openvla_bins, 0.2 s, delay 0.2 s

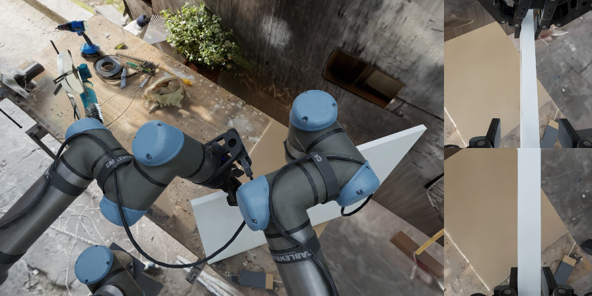R 200 69 777, 16 44 88, 34 82 -47, 25. L 54 88 722, 55 32 77, 33 77 -55, 59. Camera 1200, 0 -50 -87

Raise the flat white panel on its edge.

128 128 128 128 128 128 105 131 130 133 128 129 128 53
